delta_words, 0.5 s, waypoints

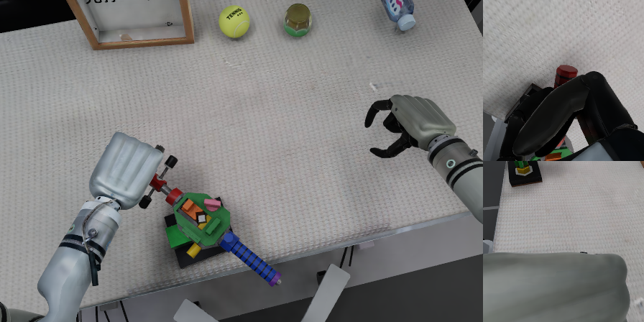R 242 686 281, -70 71 -7, -10 0 100, 42, tips -18 92 116, -33 127 135, -29 87 77, -41 86 60, -60 81 54. L -161 662 204, 17 98 11, 47 -19 86, 22, tips 16 95 110, 41 113 137, 36 84 80, 49 85 63, 64 81 53. Camera 770, 0 95 32, 100 0 0

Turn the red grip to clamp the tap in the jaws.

R right 0 open 6t500501499 L down 1 near 2 tipaway 16 ccw 1 tipright 12 close 22t500500500l500500500
